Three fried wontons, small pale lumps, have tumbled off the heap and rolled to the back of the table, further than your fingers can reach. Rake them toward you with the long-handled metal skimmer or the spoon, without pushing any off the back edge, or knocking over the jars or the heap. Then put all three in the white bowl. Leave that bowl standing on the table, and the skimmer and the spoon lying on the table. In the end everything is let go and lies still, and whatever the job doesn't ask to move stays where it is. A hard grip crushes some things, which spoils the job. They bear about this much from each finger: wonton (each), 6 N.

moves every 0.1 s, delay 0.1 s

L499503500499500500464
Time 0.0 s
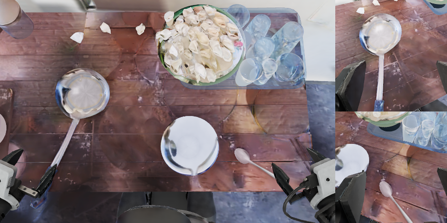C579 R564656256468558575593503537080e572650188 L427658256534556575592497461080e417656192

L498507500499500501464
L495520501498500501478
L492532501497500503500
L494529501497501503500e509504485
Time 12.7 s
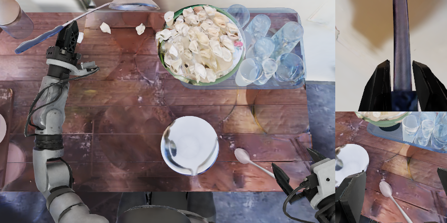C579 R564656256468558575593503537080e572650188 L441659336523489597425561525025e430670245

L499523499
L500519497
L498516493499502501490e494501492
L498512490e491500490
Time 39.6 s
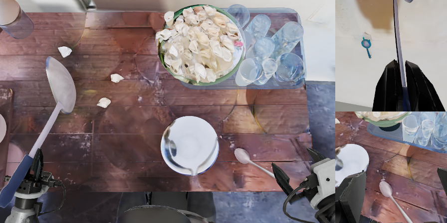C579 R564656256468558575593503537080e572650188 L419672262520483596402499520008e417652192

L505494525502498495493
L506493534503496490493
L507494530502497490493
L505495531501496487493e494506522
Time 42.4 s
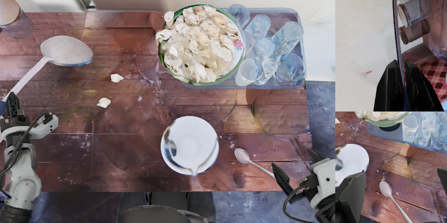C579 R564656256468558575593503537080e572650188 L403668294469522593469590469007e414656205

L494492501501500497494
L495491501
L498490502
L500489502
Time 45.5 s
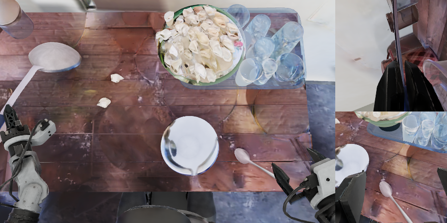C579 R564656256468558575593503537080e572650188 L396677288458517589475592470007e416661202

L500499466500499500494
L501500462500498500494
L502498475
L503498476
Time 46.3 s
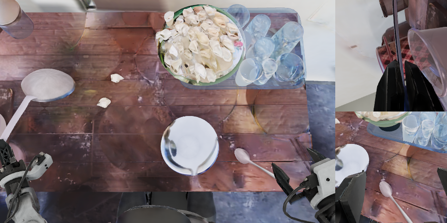C579 R564656256468558575593503537080e572650188 L395677267454517587477592469007e424658182

L502502473
L504501474e517485481
L505500469499500500494
L503503473
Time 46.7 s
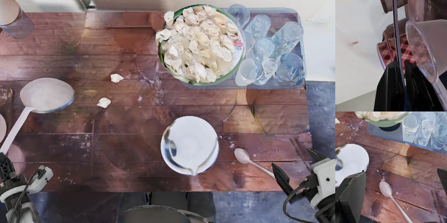C579 R564656256468558575593503537080e572650188 L396676257452516586477592470007e430655175

L504502473
L505502469500499498494
L503504471499498498494
L504493484
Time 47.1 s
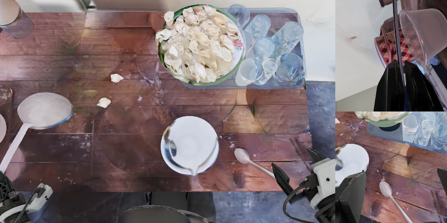C579 R564656256468558575593503537080e572650188 L396676247450517585477592469007e437649169

L504484490
L502472495
L502465503
L501476504
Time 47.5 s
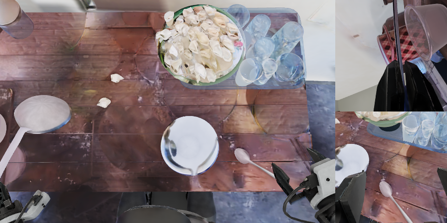C579 R564656256468558575593503537080e572650188 L397667245451516586477592469007e441643167

L500491500
L499501496498497498494
L498504494498497498494
L498504494498497498494
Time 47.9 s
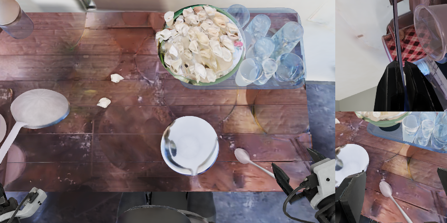C579 R564656256468558575593503537080e572650188 L398663247452516586477593470007e441641168

L497504494498497499494
L498504495
L499503497
L500502498
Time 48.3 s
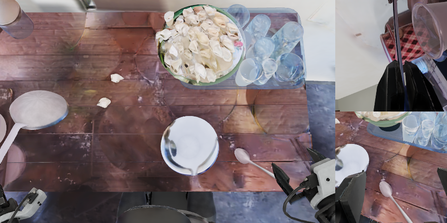C579 R564656256468558575593503537080e572650188 L397664246450517585478592469007e441640168

hold
hold
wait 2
L501499502501501498494
L501497505502503497494
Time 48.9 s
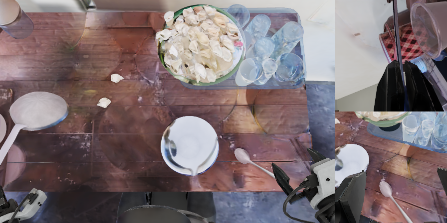C579 R564656256468558575593503537080e572650188 L397664245450518585479592468007e441640168

L502501510504503491494
L502505514505502486494
L505510517505501481494
L505512516504500479494
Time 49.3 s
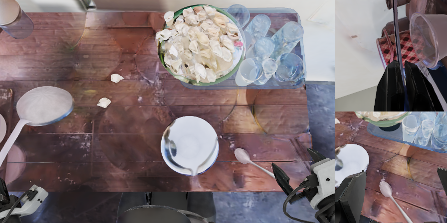C579 R564656256468558575593503537080e572650188 L399667250456521587493596473007e438641169

L504512514503499478494
L505512514502499478494
L505512514502499478494
L506511515501499478494
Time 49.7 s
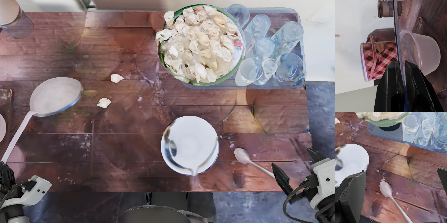C579 R564656256468558575593503537080e572650188 L401672255462531587519595475007e433644172

L506510514501499478494
L506509514500499478494
L506509514500498478494
L507508514500498478494
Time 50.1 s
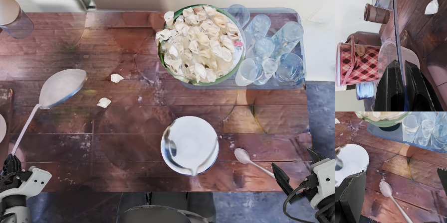C579 R564656256468558575593503537080e572650188 L403676259469540586541587475007e429647175

L508508513499499478494
L508507513499499478494
L508506514499499478494
L508505514499499478494
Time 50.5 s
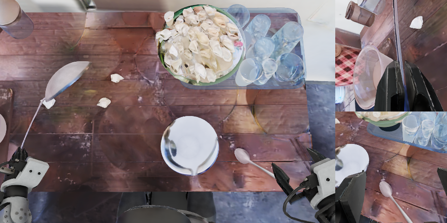C579 R564656256468558575593503537080e572650188 L407681263481550584566570473007e425649179

L508505513499499478494
L509504513499498478494
L509504514499498478494
L511503514499499477494
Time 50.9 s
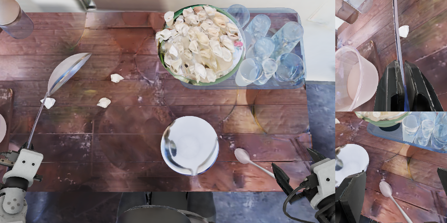C579 R564656256468558575593503537080e572650188 L410684267493557582583549473007e421651184

L511504513499498477494
L512503513499498477494
L513502514499498477494
L513501514499499477494
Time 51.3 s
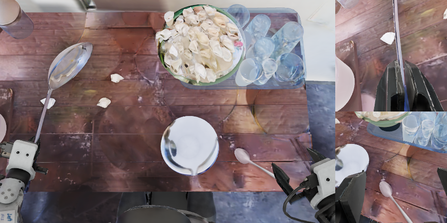C579 R564656256468558575593503537080e572650188 L413687271506560580594523475007e419653189

L513501513499498477494
L513501513499498477494
L514500514499497477494
L514499514499497477494
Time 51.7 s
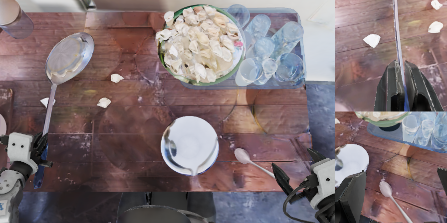C579 R564656256468558575593503537080e572650188 L417689274519560578598496479007e417655194

L515499514500496477494
L515499513500496477494
L516499514500495477494
L515499514500495478494
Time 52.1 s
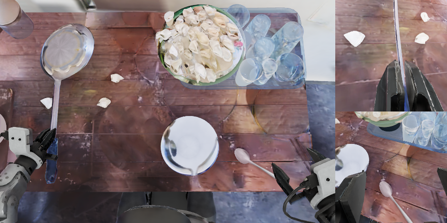C579 R564656256468558575593503537080e572650188 L421692277528556578595473486007e416657197

L516502514500494479494
L515503513500494482494
L512502511501495486494
L508500509502496491494
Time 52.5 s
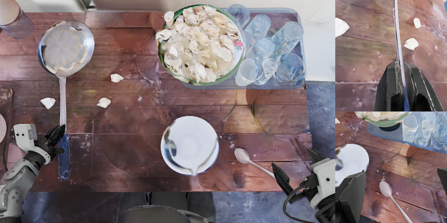C579 R564656256468558575593503537080e572650188 L426695279533553578587452495007e416660200

L505499509503498495494e503513503
L504498509504499498494e503513504
L503498508504500499494
L502499506
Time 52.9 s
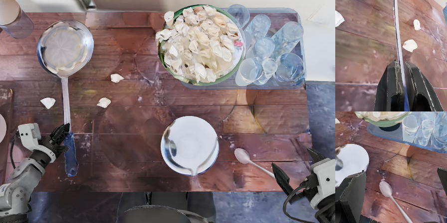C579 R564656256468558575593503537080e572650188 L428699280533551579584446500007e417665200

L503497507503500500494
L503496508504500500494
L502494509504500500494
L503491509505501500494
